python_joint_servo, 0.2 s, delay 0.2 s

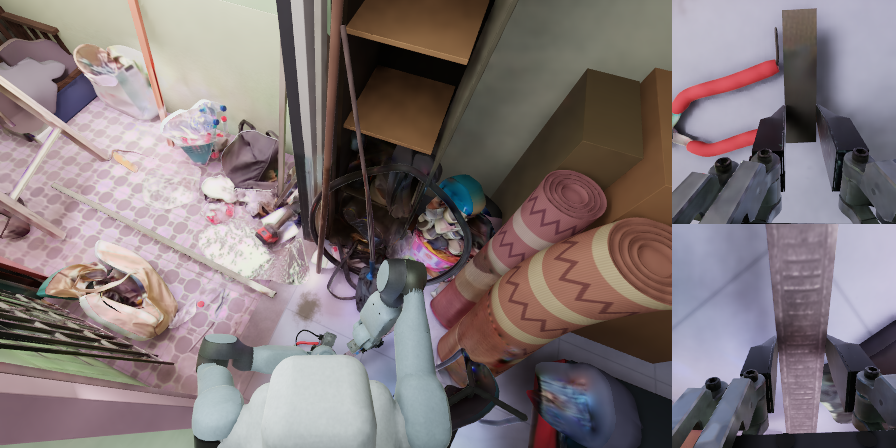R joints 23 88 -138 98 61 -35 6, 312 -227 85, 16 -27 -95, 87 49 0, 32. L joints 28 -69 71 -91 -101 16 -70, 266 15 45, 26 6 -96, -34 -93 -15, 19. Camera 26 -12 1563, 49 -3 -87, -2 -100 2
right.servo_j([0.408, 1.531, -2.410, 1.718, 1.066, -0.614, 0.105])
right.gripper.move(0.032)
left.servo_j([0.489, -1.201, 1.242, -1.583, -1.756, 0.282, -1.220])
left.gripper.move(0.019)

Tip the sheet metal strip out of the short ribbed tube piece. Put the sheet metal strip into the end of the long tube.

right.servo_j([0.401, 1.543, -2.445, 1.763, 0.897, -0.633, 0.110])
right.gripper.move(0.026)
left.servo_j([0.489, -1.182, 1.155, -1.530, -1.818, 0.224, -1.261])
left.gripper.move(0.014)
